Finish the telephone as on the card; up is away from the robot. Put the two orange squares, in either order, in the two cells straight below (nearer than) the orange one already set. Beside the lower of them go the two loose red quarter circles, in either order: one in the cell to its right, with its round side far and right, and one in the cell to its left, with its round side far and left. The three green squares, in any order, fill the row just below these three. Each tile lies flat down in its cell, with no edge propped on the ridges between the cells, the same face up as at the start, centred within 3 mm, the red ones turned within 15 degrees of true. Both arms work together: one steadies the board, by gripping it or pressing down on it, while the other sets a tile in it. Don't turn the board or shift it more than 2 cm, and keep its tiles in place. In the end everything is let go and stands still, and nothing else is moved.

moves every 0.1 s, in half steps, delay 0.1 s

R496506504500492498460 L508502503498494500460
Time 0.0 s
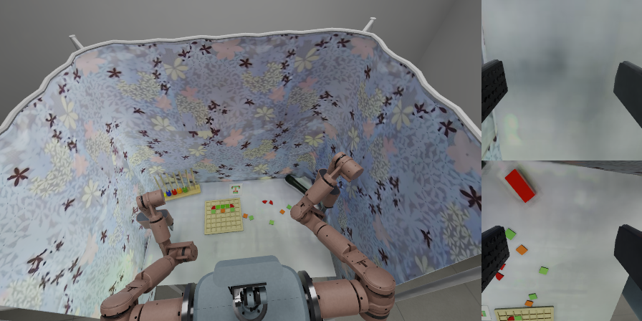C550 R594750382498600493513493401082e560718355 L390787370499600505599501511082e420755327

R489514507500482496460 L516504505498488500460
R479528514503464494475 L531508509496476500460
R470544519505450492488 L543512514494466499460
R458558526507434491494 L559514519492458497468
R451566530507422489500 L571516520492452495486e532488503
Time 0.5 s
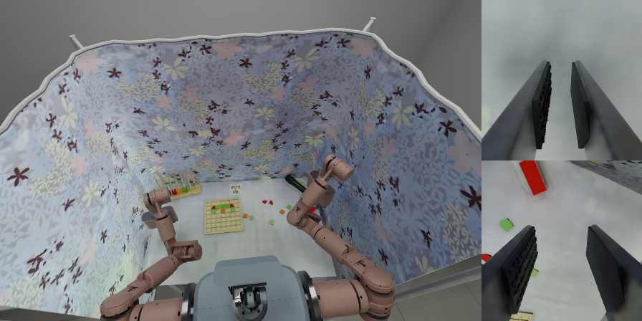C550 R589758387505600498549495413036e556726350 L399789372499600501593501538000e426753327

R443574531511414489500 L580518523490444495500e508498501
R439580533513408491500e511602447 L580520523490442495500
R435584532515404493500e533610449 L584522521491440493500
R441588531516400495500 L588522522493436491500
R439586529516402499500 L587522520493438489500
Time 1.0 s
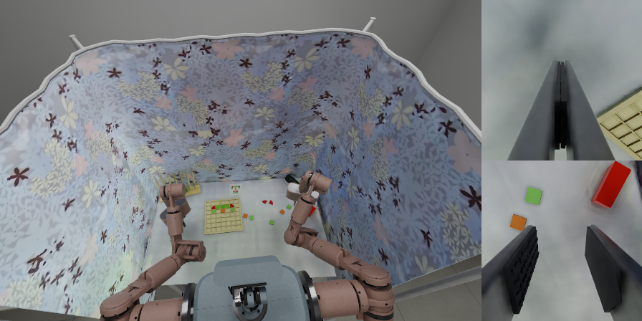C550 R574775396507598516596498472035e556744338 L417793378506600496559500580000e430751328

R440586525516408501500e562588457 L585522517495442490500
R446578521514414505500e581580469 L581520517497444490500
R456576518512418505500 L577520515499448490500
R464564517509432507500 L565518512499456492500
R469554511505444506500e567532496 L555516509499464494500
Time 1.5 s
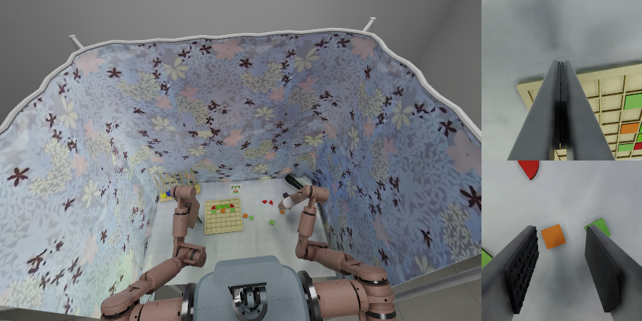C550 R558795404482594528583499556035e570762330 L439798384518598500504500600000e430754326

R479536508504462504500e560522501 L540512505500476496500
R490526505504474502500 L526510502500486498500
R496514500502488502500 L514506501500494498500e486508497
R498506496 L504504500e486506501
L498504498
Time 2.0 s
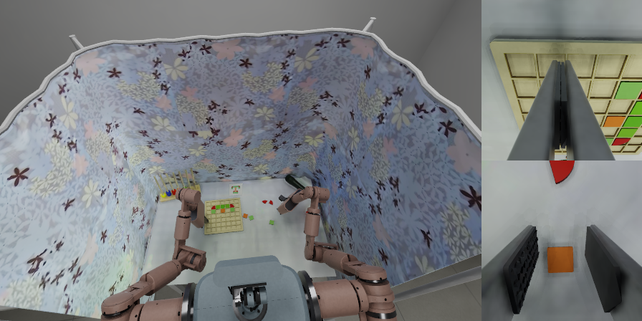C550 R555800406474593526570500572035e579766329 L445799385521598503491499600000e429756324

L502504498
L502504498
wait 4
R500514498500496500500 L502504500
R498528496500494500500 L504510500
R500528496 L506518499
R500520498 L506522497e464514497
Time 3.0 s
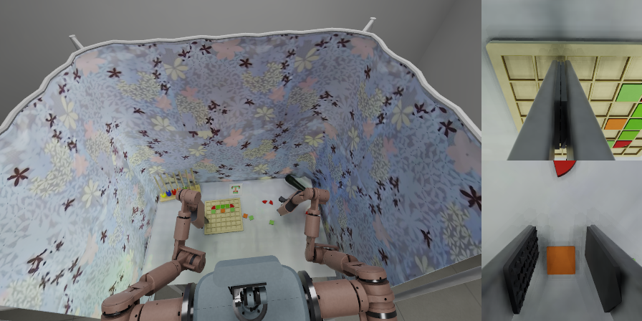C550 R555804405473593525568500573035e580767328 L446801385521598503491499600000e428757324

R500512500e516504499 L506520497e456514500
R500508500e520504502 L498518498
R502504500 L500510500
Le490500503
Le490500503
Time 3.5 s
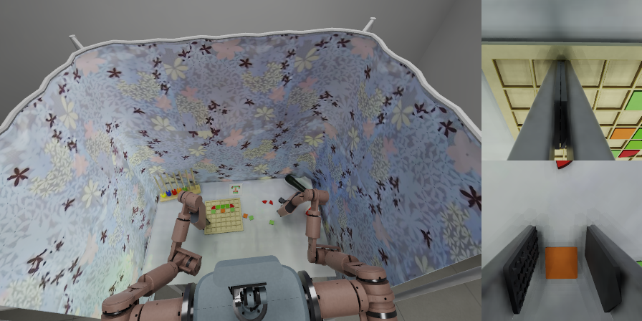C550 R555806405473593525568500573035e582768327 L447804385521598503491499600000e423759323

hold
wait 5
L500502500
L500504500
hold
hold
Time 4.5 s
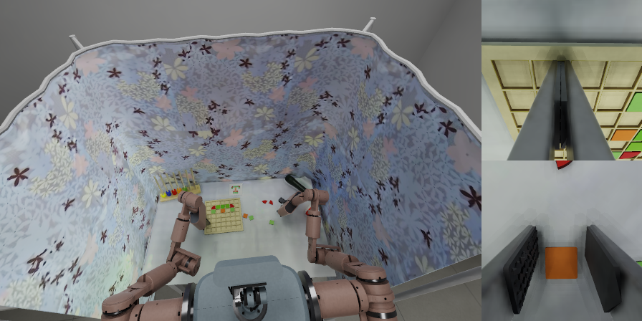C550 R555806406473593525568500573035e582768327 L447805385521598503491499600000e422760323

L500502500
hold
L500502500
R500502500500500500477
R500500500500500500477 L500502500
R500500498498500500489
R500500498498500500490
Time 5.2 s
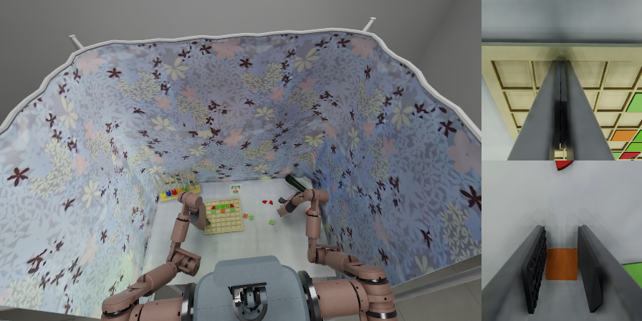C550 R555806406473593525568500573023e582768327 L447805385521598503491499600000e422760323

R500500500500500500490
L500504500
R496488500
R490474499502498500490
R470474499504492502490
R450478500506486505490
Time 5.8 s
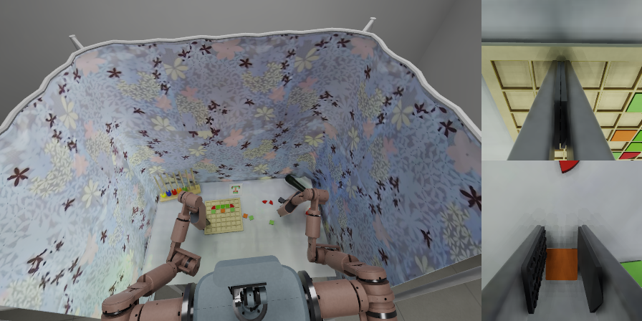C550 R553803405472593525567500574023e581768328 L447805385521598503491499600000e422760323

R428482496506482505490 L500502500
R412484494507478507490
R396484493509474509490e488494501
R386484492509472511490e490492503 L500500500
R378484491509468513490
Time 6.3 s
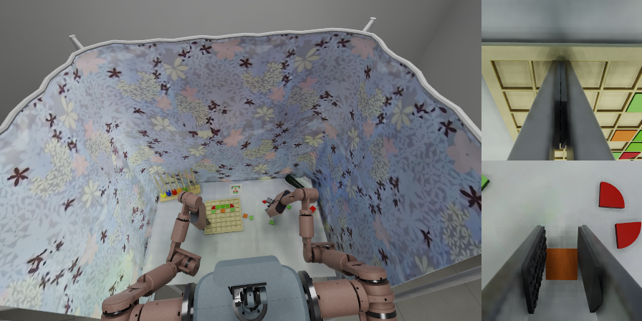C550 R532800404462589525552498585023e576766328 L447805385521598503491499600000e422760323

R372484493509466513490
R366486490509466515490
R366486492507466515490
R368488493505468514490e480468526
R370488493505468514490e483462533
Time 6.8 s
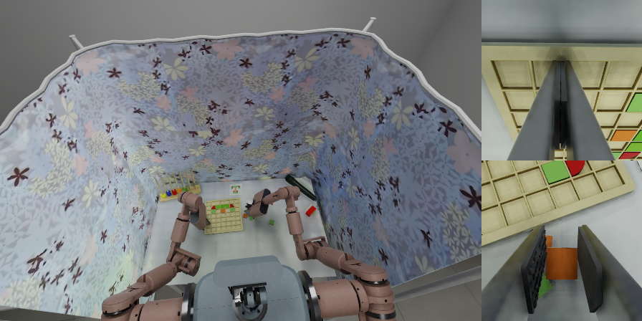C550 R496796402444581516522496598023e567759331 L447805385521598503491499600000e422760323

R384492494505468514490
R390492494505472514490
R402496494503476512490
R412498494501478510490e477444536 L500502500
R432502496499484508490e487448535
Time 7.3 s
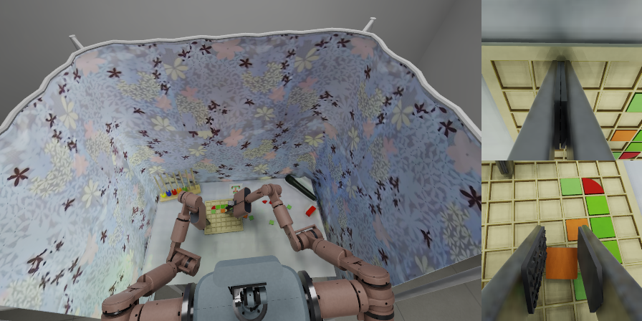C550 R469796400432574503497494600023e561749337 L447805385521598503491499600000e422760323

R452506500499488506490
R474512500500492504490
R488514499
R500510496
R507506493
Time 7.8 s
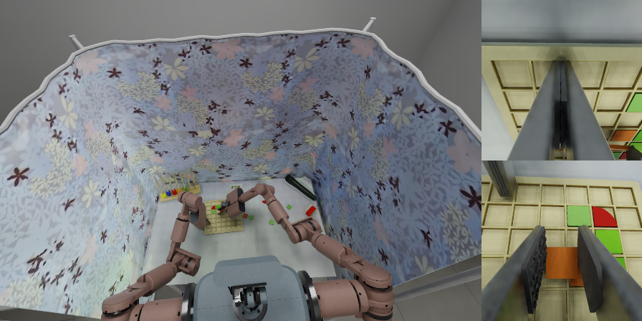C550 R463799400430572499491493599023e559742342 L447805385521598503491499600000e422760323

R505504494e518510502 L500504500
R502504496e516504505
hold
hold
hold
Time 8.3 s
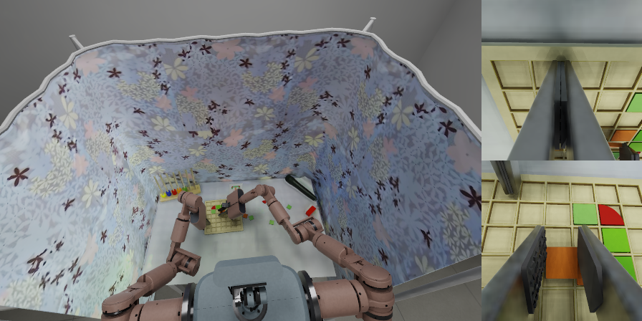C550 R463800398430572498491494599023e561743342 L447805385521598503491499600000e422760323

hold
R504502500 L500502500
R506504501
R504504500 L500502500
R502504500 L500502500
R500506500 L500502500
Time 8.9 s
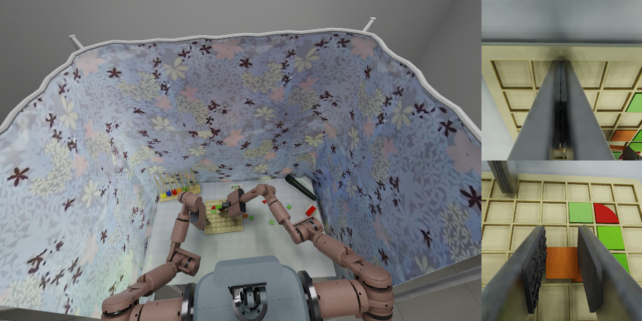C550 R464799399430572499491493599023e562743342 L447805385521598503491499600000e422760323

R500508498e513502507
R505508494e522510504
R513510491 L500500500
R509506493
R502504496
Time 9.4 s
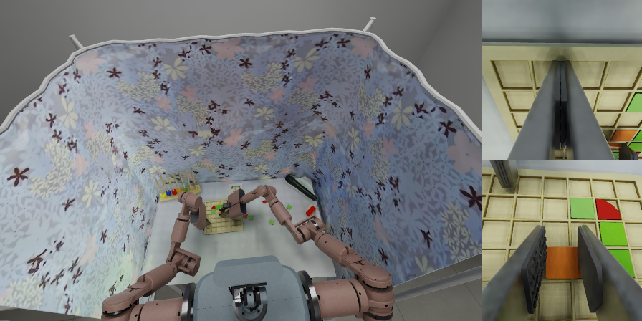C550 R465801398430571500492492599023e564745342 L447805385521598503491499600000e422760323

L500502500
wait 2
R500502498
R500504496502498500490
R500504496
R500504496
L500502498
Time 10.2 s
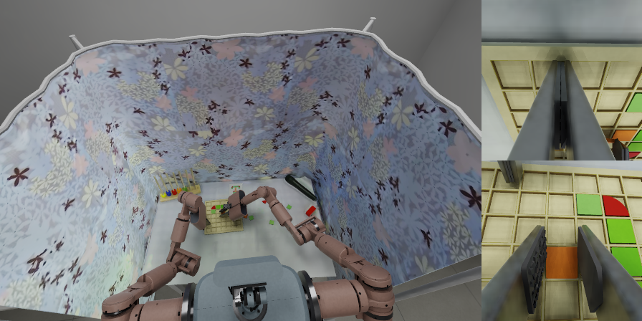C550 R465802398430571499491492599023e565746342 L447805385521598503491499600000e422760323

Re507496507
Re507496507
L500502500
hold
hold
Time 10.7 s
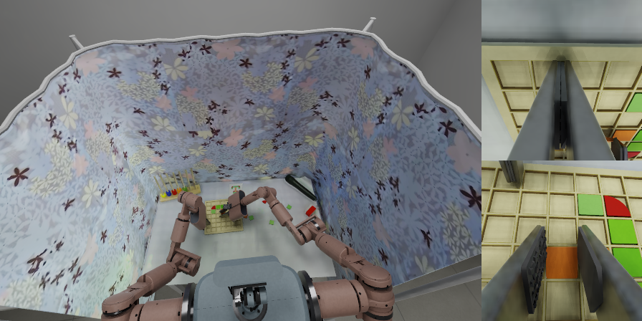C550 R465802397430571499491492599023e566746342 L447805385521598503491499600000e422760323

L500504500
hold
R500498500498500500514
R500498500498500500513 L500502500
R500490500500500500506 L502502500
R500484500 L502502500
R500474500 L500500500
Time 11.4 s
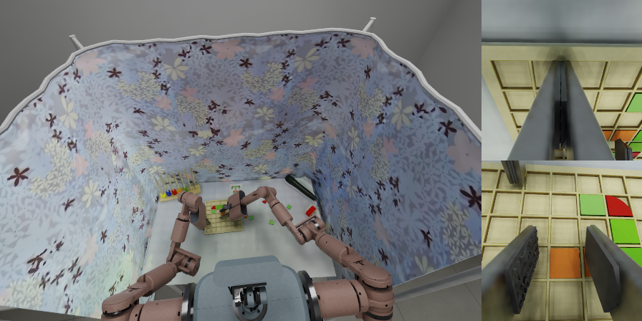C550 R465801397430571499491493599035e566746342 L447805385521598503491499600000e422760323

R500466500
R500478502e511492511
R502494502e509494509
hold
hold
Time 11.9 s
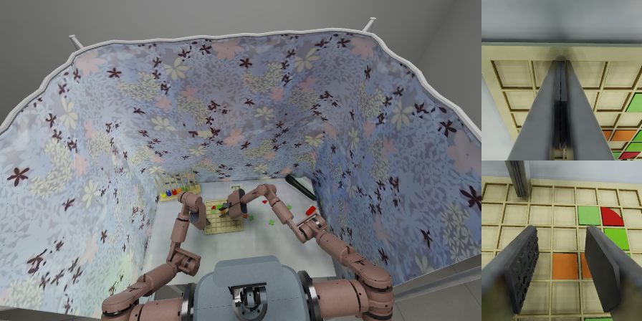C550 R465797397430572498490493599035e567745344 L447805385521598503491499600000e422760323

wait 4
R502500502e500500500 L500502498
R509498511502502496500e498500500
R522496524503506492500e494498499
R535494535503508490500e492496499 L500502500
R548494544503510488500e492496499
R562494554503514484500e490496501
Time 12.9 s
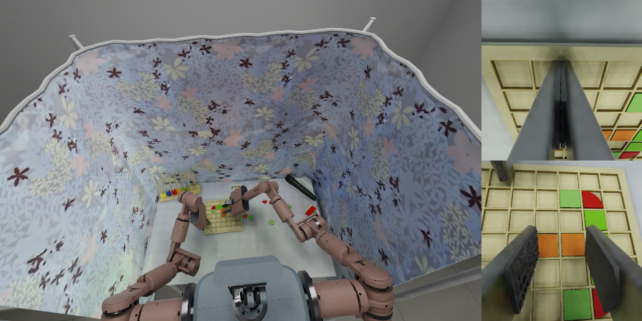C550 R473795404435576504495491599035e566744344 L447805385521598503491499600000e422760323

R577496559504518482500e490494501
R593500562500522480500e490494501
R607506559496526478500e488492501
R618506552494530477500e490494501
R627508543492532477500e492496501 L500504500
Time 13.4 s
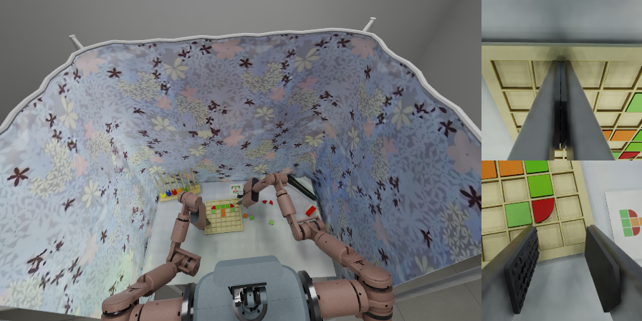C550 R495796418451586514512491599035e564742345 L447805385521598503491499600000e422760323

R630514529490532477500e492494501
R629516517486532479500e492494501
R620516504484532481500e492494501
R605514495485530485500e494496501 L500502498
R587514489487524487500e496500500
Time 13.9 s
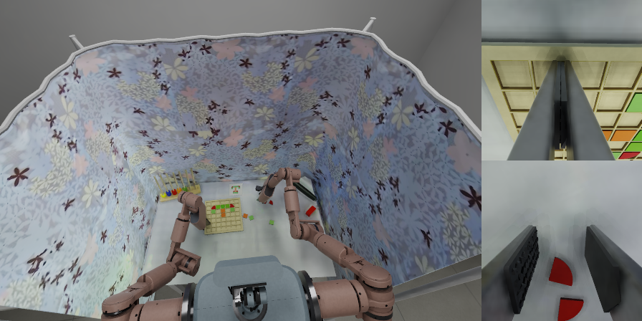C550 R530799423475596515541497591035e562740345 L447805385521598503491499600000e422760323

R565512488489518491500e496498500 L500502500
R537506491494510495500e498498500
R512502495e498500500
hold
hold
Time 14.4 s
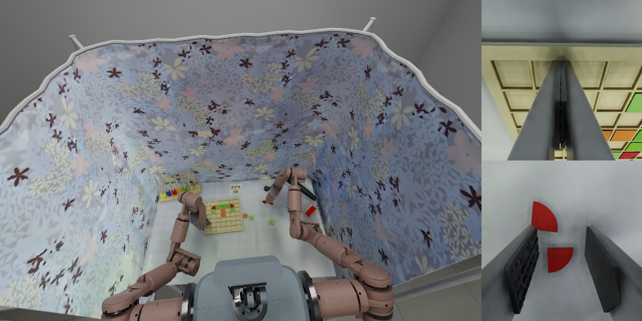C550 R538801422480597512548499588035e561741345 L447805385521598503491499600000e422760323

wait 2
R502514498
R504528496
R502526496 L500500500
R500520498e528516502
R500512500e534516507
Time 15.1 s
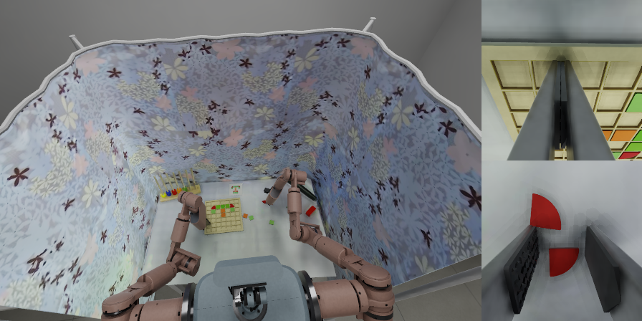C550 R538805421479597512549500587035e562742344 L447805385521598503491499600000e422760323

R506510501
R504506500
L500502500
hold
hold
R500500500500500500477
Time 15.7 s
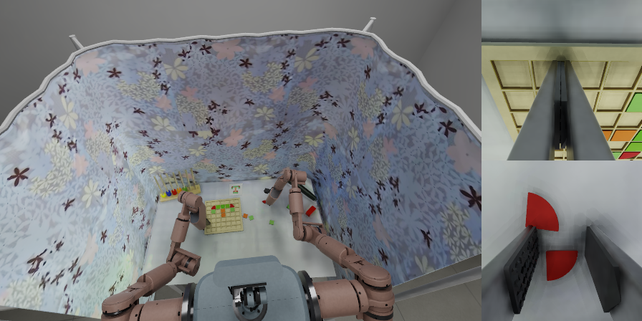C550 R539806421480597512548500587035e565744345 L447805385521598503491499600000e422760323

R500500500500500500477 L500502498
R500500500500500500490
R500500500500500500490
R500502500500500500490
R496488498 L500504500
R490474497500498500490
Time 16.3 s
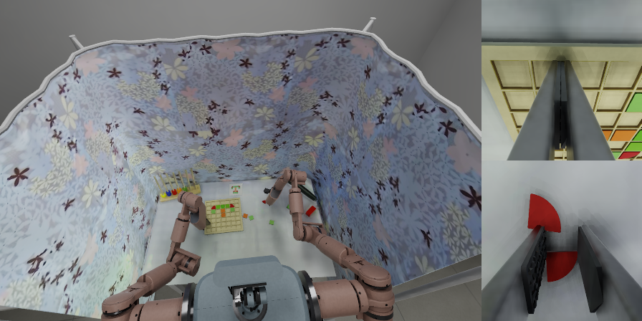C550 R539806421480597512549500587023e565744344 L447805385521598503491499600000e422760323

R473472490502492502490
R455478484504488502490e502504496
R436482474504486504490e501508492
R426484470504482504490 L500502500
R411484464505478506490
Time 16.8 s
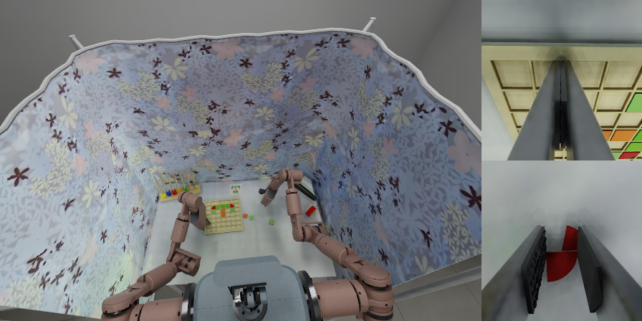C550 R527800416476596512540498592023e564744343 L447805385521598503491499600000e422760323

R399486459505474506490 L500500500
R393486457505474508490e487500489
R389486456505474508490e492498495
R393490457505472508490
R391490458505472508490
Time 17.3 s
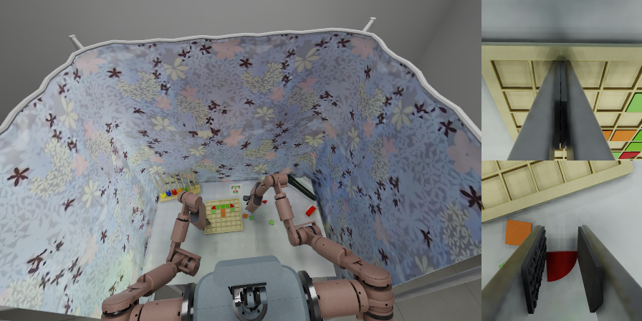C550 R500798405467594509517496598023e558744340 L447805385521598503491499600000e422760323

R395492457503474508490 L500502498
R401494459503476508490e488478505
R413498464501480508490e497478512
R426502472503480506490 L500502500
R442506479502484504490
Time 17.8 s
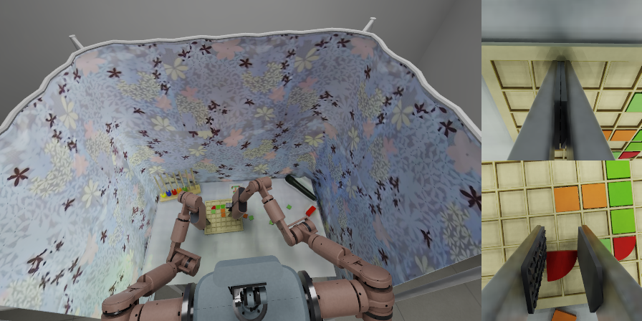C550 R477797396459591504497494600023e553739339 L447805385521598503491499600000e422760323

R454508480500488504490
R475512490e507492511
R488516495e519500514 L500504500
R504514498
R508508495
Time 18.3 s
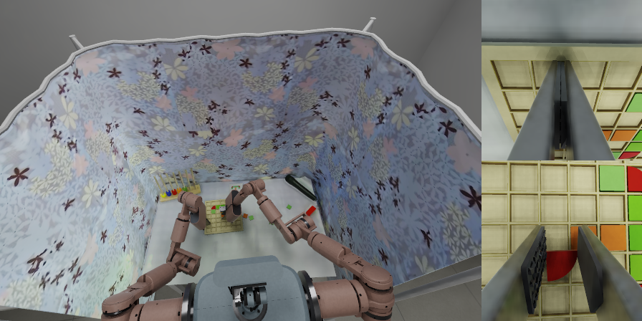C550 R470800393457590502491494599023e552736340 L447805385521598503491499600000e422760323

R506504497 L500502498
R502504498 L500502498
hold
Re510502505
Re510502505
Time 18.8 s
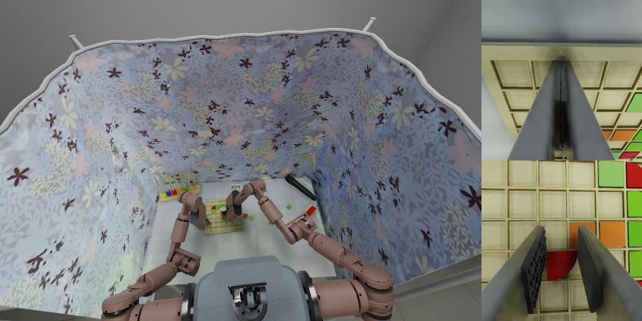C550 R470801392457590502491494599023e554738340 L447805385521598503491499600000e422760323

hold
hold
L500502500
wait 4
R502504500502502500490 L500500500
R502508498502504500490
R502510500
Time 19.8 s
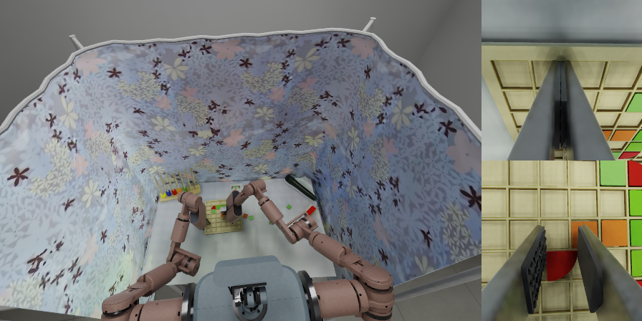C550 R470800392457590503493493599023e555739341 L447805385521598503491499600000e422760323

R500512498
R505510492e521508510
R507510485e529514509
R509508493
R504502498 L500502500
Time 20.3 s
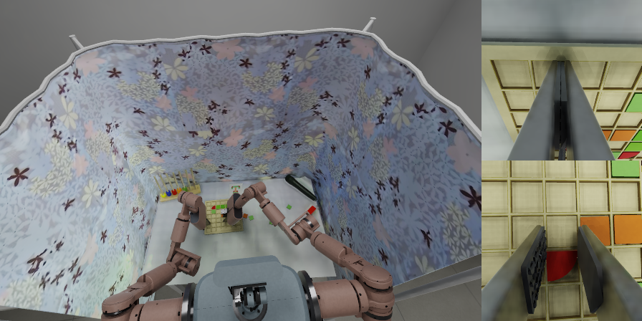C550 R471803391457590504493492599023e558741341 L447805385521598503491499600000e422760323

L500504498
hold
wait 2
R500500500500500500514
R500498500500500500513
R500490500500500500506
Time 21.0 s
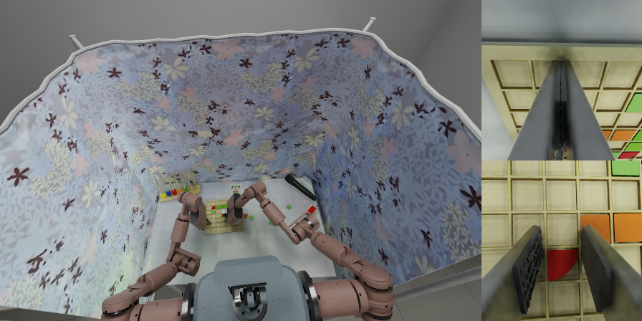C550 R472803391457590504493492599035e559741341 L447805385521598503491499600000e422760323

R500484500 L500502500
R500474500e513486517
R500466500e514482521
R502476504
R502492502
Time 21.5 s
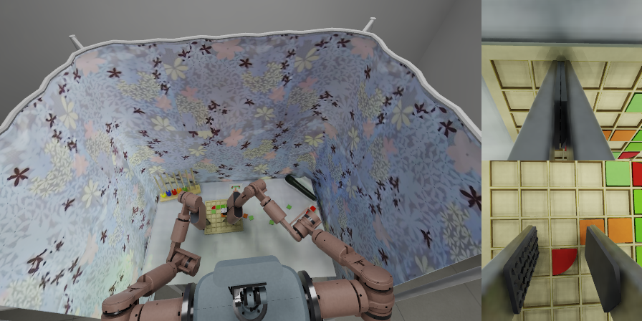C550 R471797391457590504493492599035e560739343 L447805385521598503491499600000e422760323

hold
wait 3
R503498508500502500500e500500500
R518492530502510500500e498502500 L500500500
R539484556502520498500e498504498
R566482578500530496500e496504498
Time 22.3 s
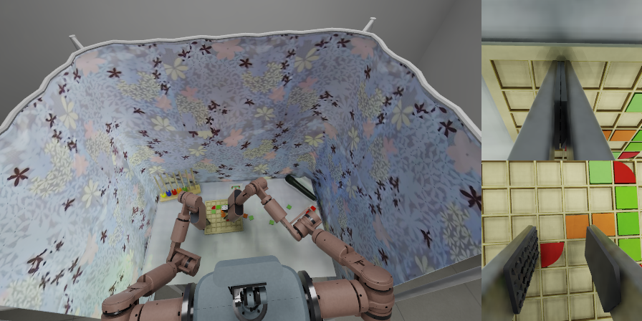C550 R476795397458590508500491600035e560739344 L447805385521598503491499600000e422760323

R593488590498538496500e498506498
R618496593495546494500e500508498
R643510585491550489500e500508500
R655520568489550489500e502508500
R656528548487550489500e504510500
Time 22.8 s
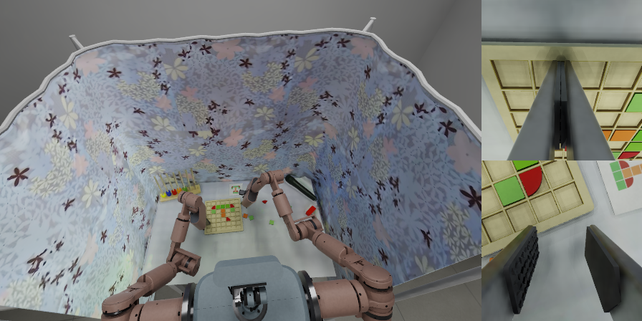C550 R507795419470594518539495592035e560740344 L447805385521598503491499600000e422760323

R642532524485544491500e504508500
R612530508487534493500e504506500
R568520500490520495500e504504500 L500504498
R528510498496508498500e502500502
R506502501
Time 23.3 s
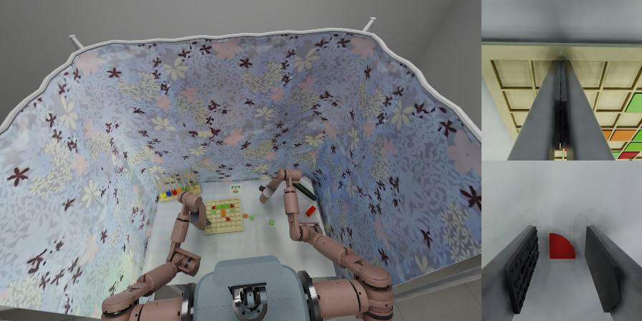C550 R531801422480597515560500580035e561742343 L447805385521598503491499600000e422760323

hold
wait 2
R500512500
R500524500 L500502500
R500524498
R500520498e528512506
